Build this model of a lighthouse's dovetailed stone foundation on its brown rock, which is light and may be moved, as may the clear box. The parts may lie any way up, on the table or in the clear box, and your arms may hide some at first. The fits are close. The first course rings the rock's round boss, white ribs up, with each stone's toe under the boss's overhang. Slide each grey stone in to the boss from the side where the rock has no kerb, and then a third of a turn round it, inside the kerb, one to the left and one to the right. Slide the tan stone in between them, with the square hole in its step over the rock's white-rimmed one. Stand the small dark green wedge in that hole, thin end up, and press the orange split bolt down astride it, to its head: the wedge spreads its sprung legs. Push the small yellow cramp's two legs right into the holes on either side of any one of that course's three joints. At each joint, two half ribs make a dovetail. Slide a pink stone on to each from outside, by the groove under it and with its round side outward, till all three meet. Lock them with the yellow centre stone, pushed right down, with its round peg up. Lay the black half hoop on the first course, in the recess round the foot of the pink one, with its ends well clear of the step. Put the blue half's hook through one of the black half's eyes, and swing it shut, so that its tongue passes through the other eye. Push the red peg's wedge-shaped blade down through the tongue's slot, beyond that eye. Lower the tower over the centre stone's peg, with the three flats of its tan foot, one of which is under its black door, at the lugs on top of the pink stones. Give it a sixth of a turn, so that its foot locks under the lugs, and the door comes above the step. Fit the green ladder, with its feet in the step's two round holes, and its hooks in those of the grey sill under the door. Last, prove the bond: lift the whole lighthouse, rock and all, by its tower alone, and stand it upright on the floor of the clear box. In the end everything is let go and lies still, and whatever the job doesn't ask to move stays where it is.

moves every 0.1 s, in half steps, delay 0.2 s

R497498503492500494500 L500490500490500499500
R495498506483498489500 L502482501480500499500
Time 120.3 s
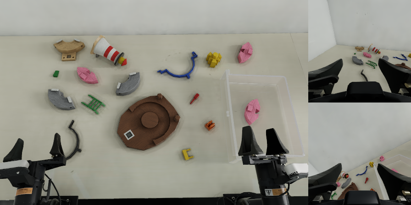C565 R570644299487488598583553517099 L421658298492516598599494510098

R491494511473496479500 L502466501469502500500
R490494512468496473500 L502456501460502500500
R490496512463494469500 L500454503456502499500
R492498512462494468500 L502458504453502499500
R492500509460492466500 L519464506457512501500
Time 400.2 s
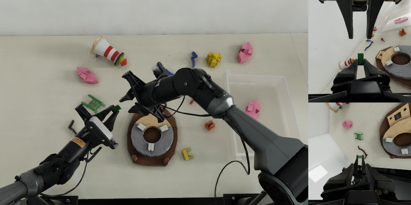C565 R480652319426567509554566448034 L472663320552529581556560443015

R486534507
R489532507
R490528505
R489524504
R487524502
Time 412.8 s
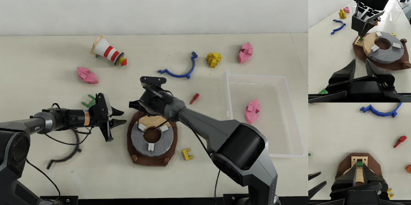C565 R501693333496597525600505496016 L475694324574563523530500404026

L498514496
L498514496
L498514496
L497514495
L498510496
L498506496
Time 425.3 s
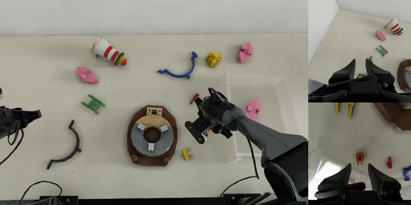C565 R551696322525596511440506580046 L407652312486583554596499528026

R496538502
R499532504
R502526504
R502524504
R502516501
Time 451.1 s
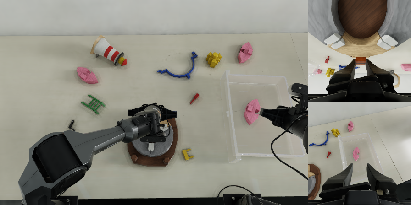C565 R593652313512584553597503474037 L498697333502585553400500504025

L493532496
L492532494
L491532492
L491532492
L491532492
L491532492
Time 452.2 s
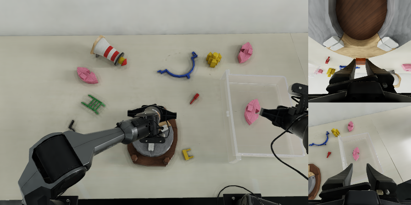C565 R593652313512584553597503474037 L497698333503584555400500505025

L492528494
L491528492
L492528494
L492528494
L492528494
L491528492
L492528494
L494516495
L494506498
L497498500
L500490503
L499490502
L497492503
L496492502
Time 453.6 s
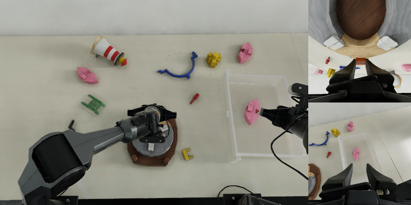C565 R593652313512584553597503474037 L497698333503585553400500505025

L495492503
L495492503
L496492502
L495498503
L496504502
L496508502
L494512500
L493516499
L491520498
L493520496
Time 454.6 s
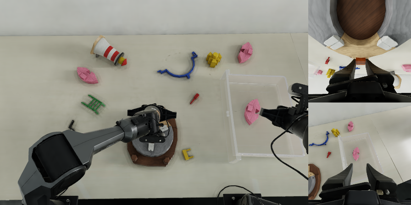C565 R593652313512584553597503474037 L497698333503585553400500505025

L493520496
L493518496
L493518496
L493518496
L493518496
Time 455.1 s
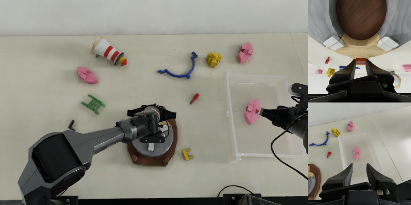C565 R593652313512584553597503474037 L497698333503585553400501505025

L493516496
L493516496
L493516496
L493516496
L493516496
L493516496
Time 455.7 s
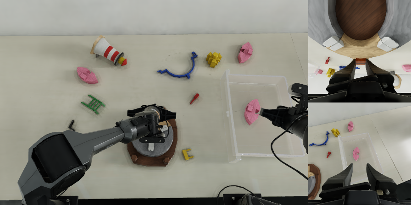C565 R593652313512584553597503474037 L497698333504584554400501505025

L493514496
L493514496
L493514496
L493514496
L494514498
L494514498
L494514498
L494512498
L494512498
L494512498
L494512498
L494512498
L494512498
L494512498
L494516498
L494520498
L494520495
L495520493
L495520493
L492522494
L492524494
L494522495
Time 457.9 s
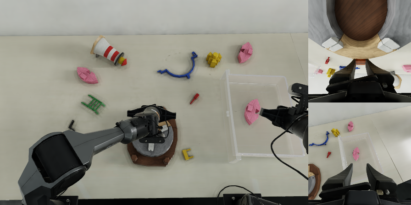C565 R593652313512584553597503474037 L497699333504584554400501505025

L494520495
L494520495
L494520495
L494520495
L494520495
L494520495
L494520495
L494520495
L494520495
L494520495
L494520495
L494520495
L494520495
L496520499
L496518502
L494520498
L495522493
L494524495
L491526498
L491528495
L491526495
L491526495
L493526496
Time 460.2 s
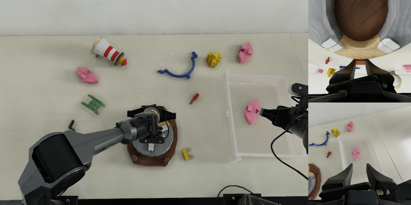C565 R593652313512584553597503474037 L497699333504584554400501505025

L493526496
L493526496
L491526495
L491526495
L493524496
L493524496
L493526496
L491526495
L491526495
L491526495
L493526496
L497510497499500502490
L501496498500500500490
L500498497500500500514
L500502497500500500509
hold
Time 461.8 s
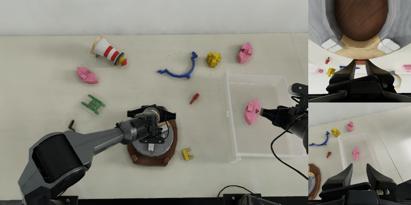C565 R593652313512584553597503474037 L497699333503584554400501505029

L508494497
L508494497
L508492497
L505494497
L504494498
L504494498
L503498503493500502500
L502500507489500504500
L504502511482500506500
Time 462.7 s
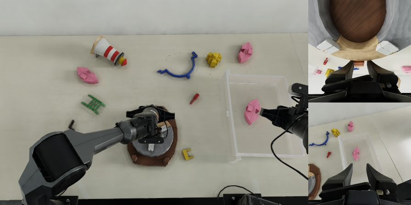C565 R593652313512584553597503474037 L496700333503584554400500505034

L505504512480498504500
L505500510486498501500
L503496505493498499500
L505492504
L503492505
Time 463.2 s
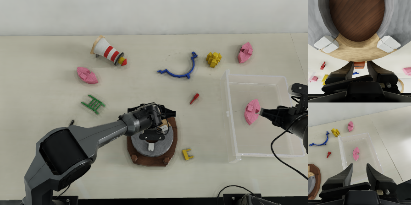C565 R593652313512584553597503474037 L496701334499589545400497505034

L503492505
L503492505
L503492505
L505492504
L505492504
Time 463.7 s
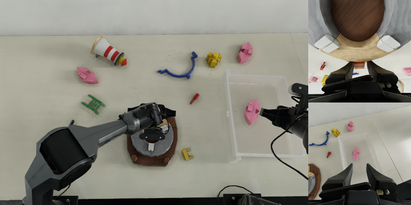C565 R593652313512584553597503474037 L496701334499590544400497504034

L505494504
L505494504
L503494505
L505494504
L505494504
L503496503
L502498501
hold
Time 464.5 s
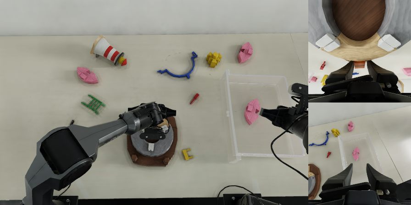C565 R593652313512584553597503474037 L497701334499590544400497504034

hold
L506492500
L508484499
L508486499
L504490498
L500494497500502500480
L501496498500502500480
L501496498500502500489
L503494497501502498489
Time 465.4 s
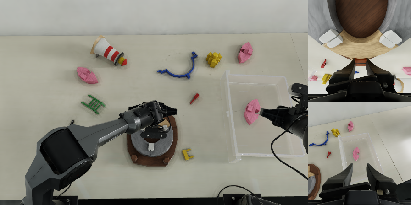C565 R593652313512584553597503474037 L497700335499590544400497504026

L501496498501500498489
L501496498
L500496497
L500496497
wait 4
L497508497
L495514496
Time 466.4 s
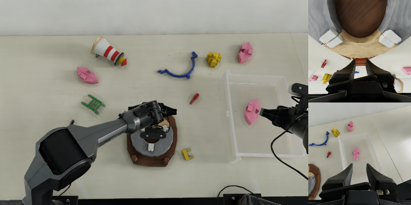C565 R593652313512584553597503474037 L497699335499590544400497504026

L496514499
L494518500
L492522503
L493524496
L494526492
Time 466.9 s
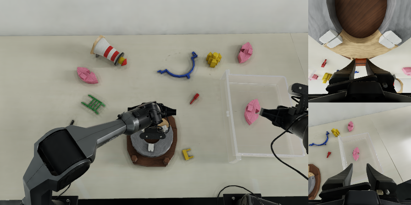C565 R593652313512584553597503474037 L497700334500589545400499504026

L493526496
L492528501
L492528501
L490528499
L490528499
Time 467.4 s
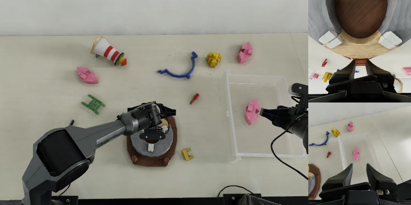C565 R593652313512584553597503474037 L497700334501589546400499504026

L493528499
L493528499
L493528499
L493526499
L494524498
L494524498
L494526498
L494526498
L494524498
L494524498
L494524498
L494524498
L494524498
L495522493497500510490
L495518490497500519490
L491520492497498513490
L490518494496498502490
L488520495495498493490
L487522494495498488490
L491522492495500493490
L492524491
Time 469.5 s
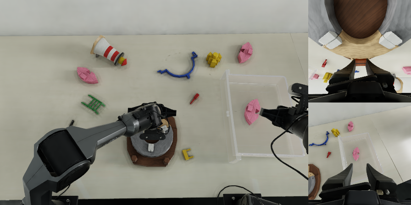C565 R593652313512584553597503474037 L497700334502588547400500504026

L492524491495498512490
L493524489494498519490
L491524492494498519490
L492526491496498517490
L491526492495500506490
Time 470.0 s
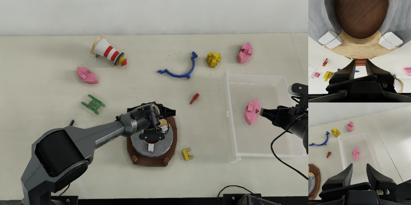C565 R593652313512584553597503474037 L497700334501588547400499504026

L487524494495498496490
L487526494495498490490
L488526492493500489490
L489526491493500502490
L492526488494498513490
